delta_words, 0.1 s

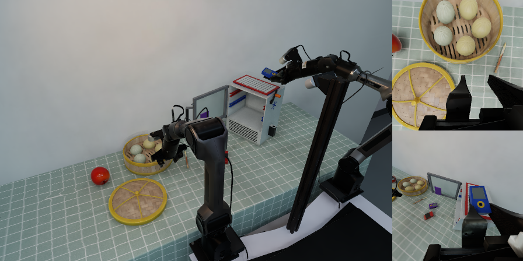R 325 474 1060, -63 48 61, 59 -21 78, 34. L -117 751 849, -18 92 35, 88 -1 48, 56. Camera 841, 0 58 82, 100 0 0

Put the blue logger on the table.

R right 4 up 14 near 9 tipaway 6 tipleft 2 close 34 L right 26 away 18 tipnear 1 cw 4 open 5
